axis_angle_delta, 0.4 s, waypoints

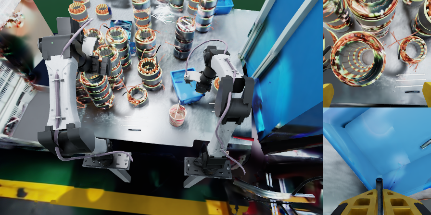R 368 -182 101, 2 14 -99, 99 -15 -1, 3. L 278 273 318, 47 1 -88, 1 -100 -1, 94. Camera -177 -14 878, 48 2 -88, 8 -100 2

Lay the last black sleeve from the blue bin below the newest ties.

right position: -7.5 -11.1 -4.3; rotation: 0.00 0.08 1.00 9.4; gripper: 0.0
left position: 0.0 0.0 0.0
